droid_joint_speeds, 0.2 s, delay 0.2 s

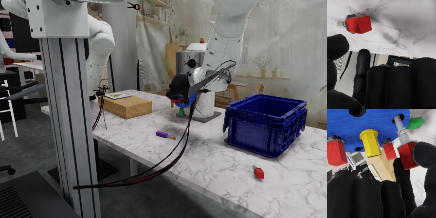R joints -2 -53 -47 -80 -73 12 -50, 446 -68 126, 30 24 -92, -1 -97 -25, 15, tips -10 -144 194, -1 -159 184, -30 -138 94, -13 -136 83, 2 -128 80. L joints 23 -96 137 -75 172 -27 37, 441 560 49, 72 -4 -69, 6 100 0, 22, tips -31 152 184, -20 170 179, -29 139 86, -18 136 76, 1 130 70. Camera -291 -662 371, 70 65 -29, 68 -73 0

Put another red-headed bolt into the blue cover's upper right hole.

[-0.03, -0.05, 0.02, 0.09, 0.02, -0.02, -0.04, 1.00, 0.000, 0.000, 0.000, 0.000, 0.000, 0.000, 0.000, 0.000, 0.000, 0.000, 0.000, 0.000, 0.000, 0.000, 0.000, 0.00, 0.00, 0.00, 0.00, 0.00, 0.00, 0.00, 0.74, 0.000, 0.000, 0.000, 0.000, 0.000, 0.000, 0.000, 0.000, 0.000, 0.000, 0.000, 0.000, 0.000, 0.000, 0.000]
